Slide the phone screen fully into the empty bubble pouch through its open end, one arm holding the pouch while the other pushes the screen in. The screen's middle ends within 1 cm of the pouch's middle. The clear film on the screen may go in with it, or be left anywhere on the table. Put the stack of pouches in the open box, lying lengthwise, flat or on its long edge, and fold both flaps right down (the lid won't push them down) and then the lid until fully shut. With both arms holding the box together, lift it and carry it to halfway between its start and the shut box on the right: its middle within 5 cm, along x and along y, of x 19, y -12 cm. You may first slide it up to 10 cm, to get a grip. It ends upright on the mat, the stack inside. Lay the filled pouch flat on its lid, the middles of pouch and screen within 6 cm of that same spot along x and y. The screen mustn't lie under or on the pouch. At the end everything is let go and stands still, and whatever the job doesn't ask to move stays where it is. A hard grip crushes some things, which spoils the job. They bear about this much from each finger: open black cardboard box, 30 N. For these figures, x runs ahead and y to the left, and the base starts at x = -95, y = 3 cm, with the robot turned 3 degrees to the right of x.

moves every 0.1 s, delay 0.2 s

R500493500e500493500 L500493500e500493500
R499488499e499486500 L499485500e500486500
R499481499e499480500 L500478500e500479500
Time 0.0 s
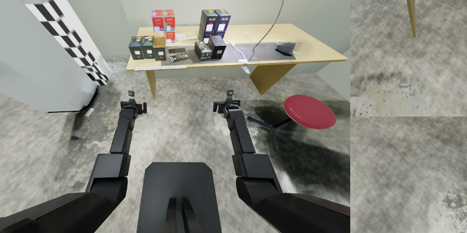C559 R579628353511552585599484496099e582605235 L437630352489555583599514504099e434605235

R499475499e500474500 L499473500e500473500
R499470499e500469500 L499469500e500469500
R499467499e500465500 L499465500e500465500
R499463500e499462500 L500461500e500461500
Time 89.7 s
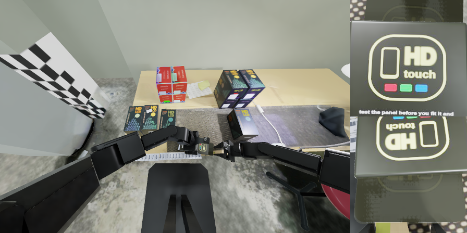C560 R554653279432572513520502598039e632561246 L531650286554584492483502401080e432594271

R481494512502499502500 L502499499
R482493510502498503500
R485493509502498503500
R485493510503499502500
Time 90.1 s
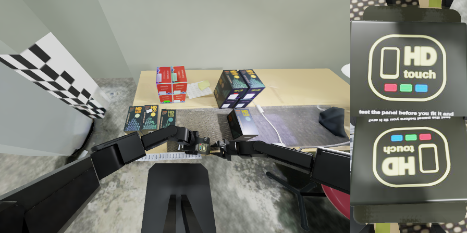C560 R549653280431571512519502598039e630563248 L531650286554584492483502401080e432594271

R484493510503499501500
R483493508
R485493508502499502500
R488493508502499503500
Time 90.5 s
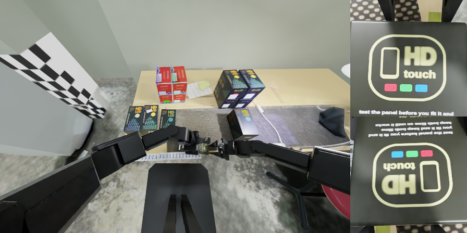C560 R547653281431571512519501598039e629564248 L532650286554584492483502401080e432594271

R489493508502499503500
R490494508
R490494508
R491494508
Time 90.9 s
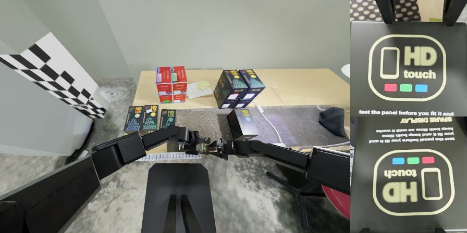C560 R547652281431571512519501598039e629565249 L532650286554583492483502401080e432594271

R491494508
R492494506
R492495505
R492495505
R492495505
R492495505
R496494504
R500494503
R503494503 L500504499
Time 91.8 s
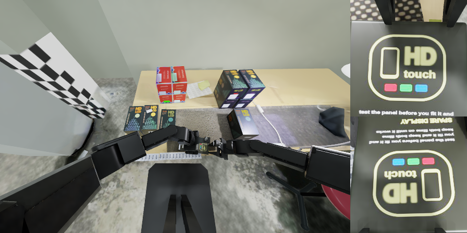C560 R546652281430571512518501598039e629564249 L531650286554584492483502401080e432594271

R506494502 L500509499
R508495502 L499512498
R510495502 L498516498
R511495501 L496516498499500503490
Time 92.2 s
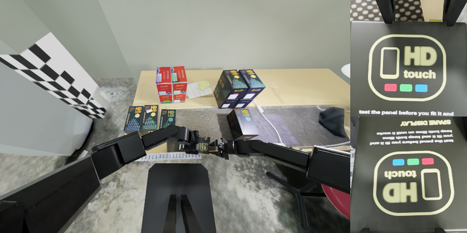C560 R548652282429570513519500598039e629564249 L533650286557582492483502401080e432594271

R516498500 L498510498
R521498499500501497500 L500504498500500501517
R521497499500501496500 L500503498500500501517
R518495499500500497500 L499490498500500500512
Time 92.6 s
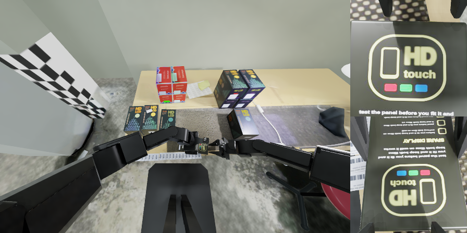C560 R549650282427567513518500598039e630562248 L532654286555583492483501401083e433594272

R516494498 L498478498
R516494500500501497495 L498465499500501499487
R515494500500501497495 L495461502501500499487
R513493500 L490463506502500500493
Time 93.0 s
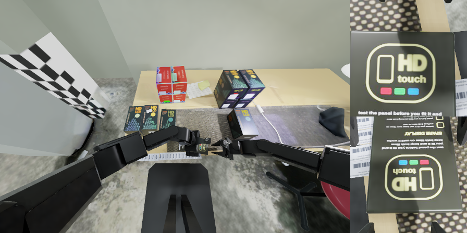C560 R552647281428568513518500598037e632559247 L533647284554583490483499402089e433594272

R513494500 L489462508502500499484
R514494501 L489461509503499499484
R514495501 L488461508503499500493
R514494501 L479468507503499499487
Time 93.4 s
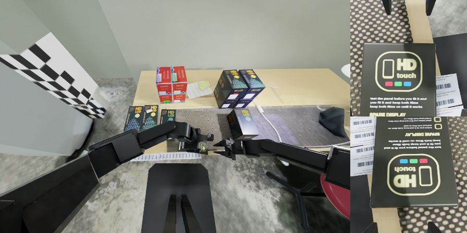C560 R553645280427568513518500598034e634557246 L530633285554584490483499401065e428592272

R514493501 L470475509505499499487
R514494501 L465483509504498501493
R501495506502500498491 L465489509504498500491
R489494510503499498491 L464493509504498499491e468489486
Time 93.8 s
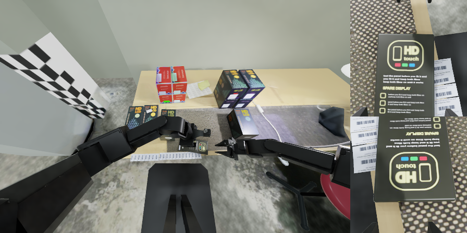C560 R555643280428568513518500598034e635555246 L521624287555584493484502401052e420589272

R482493512504498499500 L461498508504498501495e468489485
R477492513504497499500 L461501505503497501491
R479494512504497498500 L461501501502498501491
R481493512505498499500 L462501502502497501495
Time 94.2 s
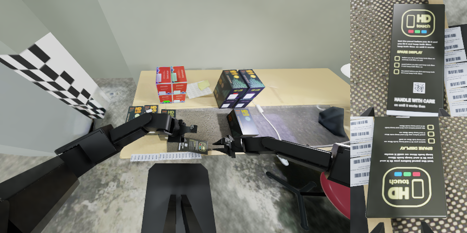C560 R548641283429569513515497599025e633557248 L509622291556583498486508401039e408584268

R481494511504498499491 L461501504503497501491
R480495511504498498491 L461502502503498501491
R481494513505498499500e491512505 L461502502502498502495
R480494511504498499500 L461501502502498501491
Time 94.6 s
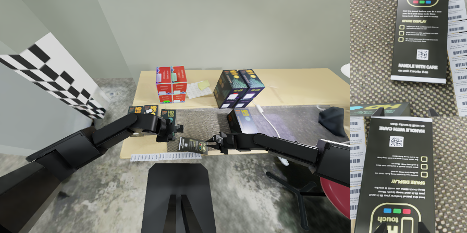C560 R537638288429569515511490599016e629562252 L493622293557582504489512401025e396577262

R481496511503499498500 L461500503503498501491
R481497508503498499500 L461502502502497502495
R481495511504498499493 L461502502502497502492
R482497511504498497493 L460501501502498501492
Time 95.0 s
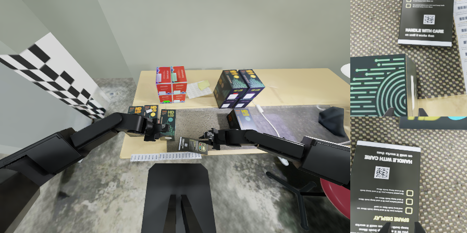C560 R529636292428568516509486599016e625567255 L481622295557582508492515402016e387571257

R482497509504498498500 L461501501502498502500
R479498508503498499500 L462509504503497502493
R478501507502499498500 L465515505503498501493
R476503507 L479525502499497502500
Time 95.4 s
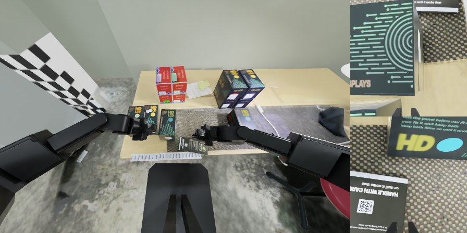C560 R520634296429568518506481598008e619572259 L469621297558580514493522403000e380565252

R480506505501499498500 L493528504499497503500
R493509504500500497500 L502520501
R496509505500501497500 L509517498
R495510505500501497500 L505518498
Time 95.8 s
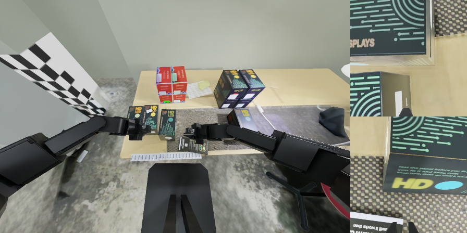C560 R509633297427566517504479598008e613576263 L465629300557581516495523403000e380565250

R492509503 L506518498
R498508502500501497500 L503513497
R502508503500501496500 L502510497
R501509503500501496500 L501508498
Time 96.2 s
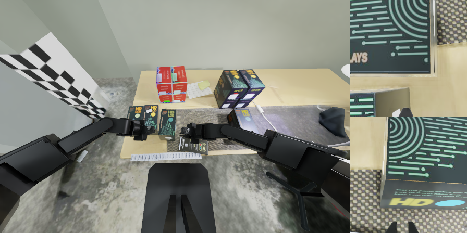C560 R504633298427566518505479598008e609579265 L468633301557581516495522403000e383569251

R498508503e494505499 L503508498
R498508503 L502507499
R501509503 L502507499
R501510502 L501507500
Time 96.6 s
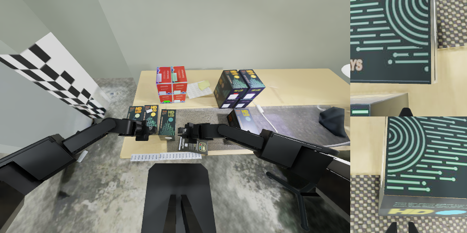C560 R501634299428567518504478598008e606580266 L470635301557581515495522403000e384570252

R503510501 L501505500
R505509500 L499504499
R508509500 L498502499
R508509500 L498502499
